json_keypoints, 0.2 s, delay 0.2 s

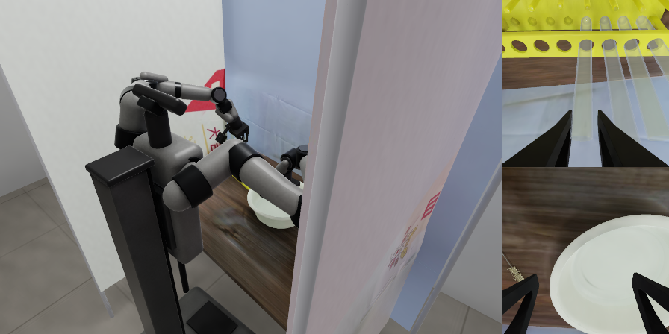R 307 -193 167, 0 -2 -100, 4 100 -2, 89. L 512 164 200, 41 -11 -90, 27 96 0, 23. Camera -433 -666 909, 63 53 -56, 64 -77 0
{"right": {"points": [307.3, -190.7, 287.3, 305.2, -247.7, 168.4, 309.4, -138.9, 166.1]}, "left": {"points": [462.9, 177.3, 308.1, 518.2, 184.6, 199.7, 506.5, 142.8, 199.6]}}

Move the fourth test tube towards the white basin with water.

{"right": {"points": [307.3, -190.7, 287.3, 305.3, -247.7, 168.5, 309.4, -138.9, 166.2]}, "left": {"points": [464.0, 180.2, 321.7, 516.7, 181.4, 212.9, 508.7, 152.4, 212.9]}}
